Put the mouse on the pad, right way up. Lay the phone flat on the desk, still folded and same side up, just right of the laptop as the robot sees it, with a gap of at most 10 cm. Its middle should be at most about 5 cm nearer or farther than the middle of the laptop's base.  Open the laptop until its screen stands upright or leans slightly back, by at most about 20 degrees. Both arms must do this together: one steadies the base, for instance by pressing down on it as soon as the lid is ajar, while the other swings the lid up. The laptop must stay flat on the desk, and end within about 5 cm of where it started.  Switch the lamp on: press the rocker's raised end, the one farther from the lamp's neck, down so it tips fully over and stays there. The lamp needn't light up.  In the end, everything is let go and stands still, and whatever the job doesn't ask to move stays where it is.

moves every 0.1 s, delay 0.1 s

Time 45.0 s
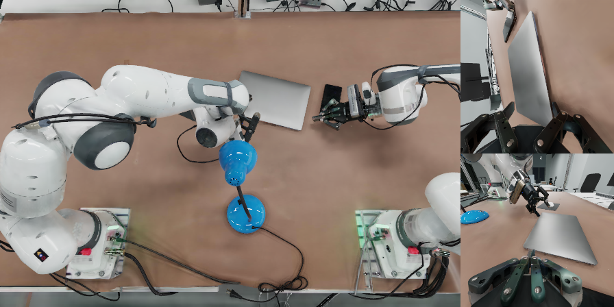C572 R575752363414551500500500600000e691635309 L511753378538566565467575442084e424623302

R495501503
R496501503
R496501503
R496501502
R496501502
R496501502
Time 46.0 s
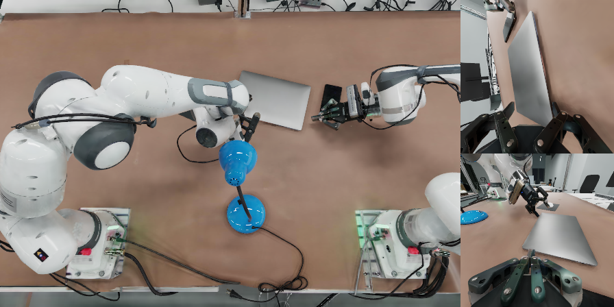C572 R575752363414550501501499600000e691637310 L511753378538566565467575442084e424623302

R498500501
hold
L500500504
L501500507
L502500508
L502500508
L503500510
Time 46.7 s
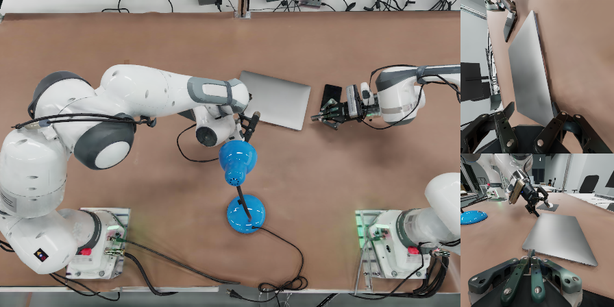C572 R574752363413550501501499600000e691637310 L511753379538567564468575442084e424623302

L504499512
L504498515
L504498514
L504498514
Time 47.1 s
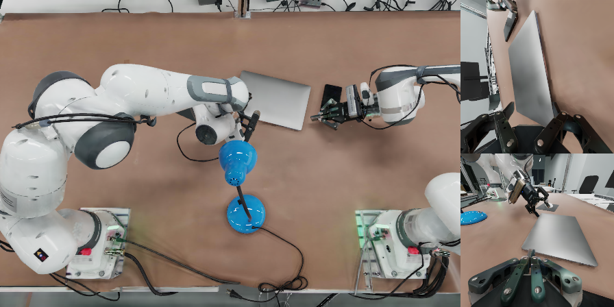C572 R574752363413550501501499600000e692638310 L510753379538567563468574440085e424624303

L504498514
L504498514
L504498514
L504498514
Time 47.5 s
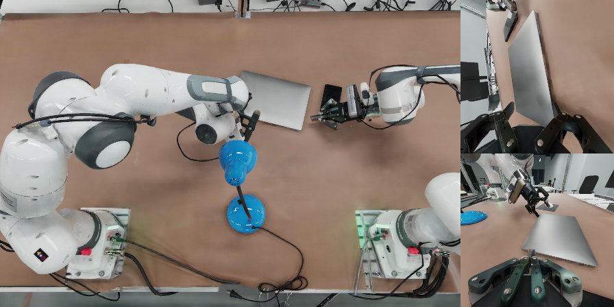C572 R574752363413550501501499600000e692638310 L511753379538568563468573440085e424624303

L504498514
L504498514
L503498510
L502499507
L502500504
L501501501
L500501499
L500501497
L499502495
L499502495
L499502495
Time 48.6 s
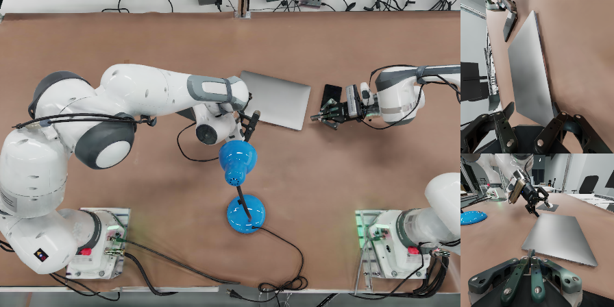C572 R574752363413550501501499600000e692638310 L511753379538568563468574441085e424624303

L499502495
L499502495
L499502495
L499502495
L499502495
L499502495
L499502495
L499502495
L499502495
L499502495
L499502495
L499502495
L499502495
L499502495
L499502495
L499502495
L499502495
L499502495
L499502495
L499502495
L499502495
L499502495
L499502495
L499502495
L499502495
L499502495
L499502495
L499502495
L499502495
L499502495
L499502495
L499502495
L499502495
L499502495
L500502499
L501502502
L501502504
L502502506
L502501508
L503500511
L504499513
L504499513
L504499513
L504499513
L504499513
L504499513
L504499513
L504499513
L504499513
L501499504
L500499498
L498500492
L498500490
L497500487
L496500485
L495501486
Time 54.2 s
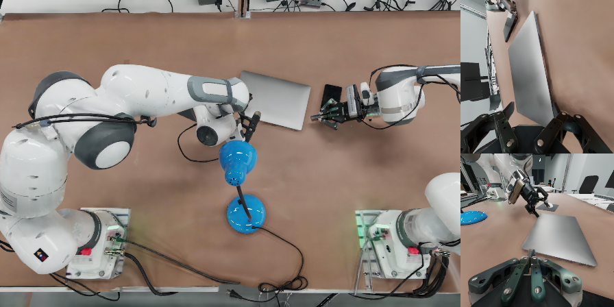C572 R574752363413550501501499600000e691638310 L511753378538567564468574441085e424624303

L493501488
L492500490
L493500491
L493500493
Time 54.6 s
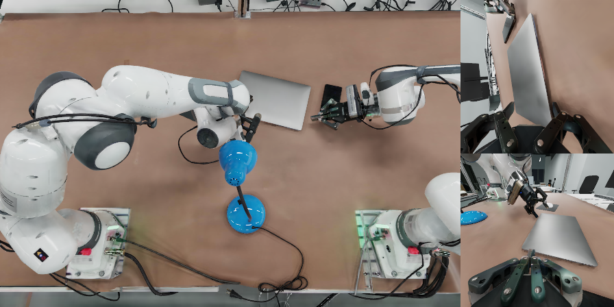C572 R574752363413550501501499600000e691638310 L511753377537567564467574442085e424624302

L494500494
L494500495
L495500496
L495500498
L496500499
L496500500
L496500501
L497500502
L497500502
L497501502
L497502501
L497502500
